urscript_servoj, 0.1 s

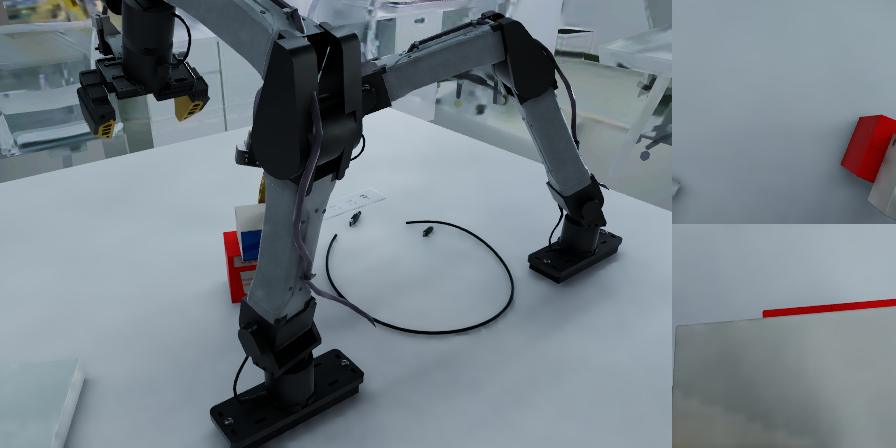R joints 61 121 102 -33 -9 1, 241 194 147, 15 62 -77, 91 -40 -14, 94. L joints 14 77 99 -84 7 11, 273 354 326, 48 -1 -87, 2 -100 2, 94. Camera -492 598 589, 71 -52 -48, -59 -81 0
servoj([1.0723, 2.1150, 1.7873, -0.5702, -0.1578, 0.0223]) # right
rq_move(0) # right
servoj([0.2390, 1.3383, 1.7235, -1.4701, 0.1300, 0.1836]) # left
rq_move(0) # left

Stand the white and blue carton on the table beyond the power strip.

servoj([1.0704, 2.1176, 1.7908, -0.5878, -0.1532, 0.0277]) # right
